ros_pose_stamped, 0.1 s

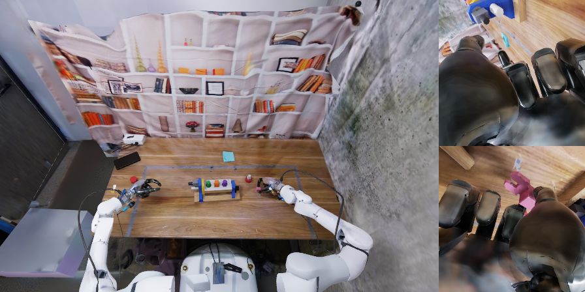R 565 -240 64, 2 68 -73, -97 19 14, 18, tips 44 -153 236, 45 -179 235, 36 -146 143, 59 -145 137, 72 -151 119. L 523 336 187, -2 -98 -21, 82 10 -56, 28, tips -44 154 224, -43 193 222, -21 159 126, 2 160 127, 18 171 111. Camera -65 37 1289, 62 -3 -78, -2 -100 2
right_pose: {position: {x: 0.5650, y: -0.2402, z: 0.0636}, orientation: {x: -0.573, y: 0.734, z: 0.280, w: 0.235}}
right_gripper: {position: 0.0182}
right_thumb: {thumb_x: 0.0443, thumb_y: -0.1526, thumb_z: 0.2360}
right_index: {index_x: 0.0454, index_y: -0.1794, index_z: 0.2348}
right_middle: {middle_x: 0.0360, middle_y: -0.1458, middle_z: 0.1429}
right_ring: {ring_x: 0.0594, ring_y: -0.1454, ring_z: 0.1375}
right_little: {little_x: 0.0718, little_y: -0.1511, little_z: 0.1186}
left_pose: {position: {x: 0.5225, y: 0.3357, z: 0.1871}, orientation: {x: 0.369, y: 0.685, z: -0.560, w: 0.285}}
left_gripper: {position: 0.0283}
left_thumb: {thumb_x: -0.0437, thumb_y: 0.1538, thumb_z: 0.2240}
left_index: {index_x: -0.0427, index_y: 0.1929, index_z: 0.2220}
left_middle: {middle_x: -0.0207, middle_y: 0.1595, middle_z: 0.1264}
left_ring: {ring_x: 0.0018, ring_y: 0.1600, ring_z: 0.1266}
left_little: {little_x: 0.0181, little_y: 0.1714, little_z: 0.1111}

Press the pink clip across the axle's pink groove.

right_pose: {position: {x: 0.5766, y: -0.2237, z: 0.0823}, orientation: {x: -0.547, y: 0.715, z: 0.349, w: 0.262}}
right_gripper: {position: 0.0000}
right_middle: {middle_x: 0.0359, middle_y: -0.1459, middle_z: 0.1427}
left_pose: {position: {x: 0.5224, y: 0.3357, z: 0.1871}, orientation: {x: 0.368, y: 0.685, z: -0.561, w: 0.284}}
left_gripper: {position: 0.0303}
left_index: {index_x: -0.0425, index_y: 0.1925, index_z: 0.2218}
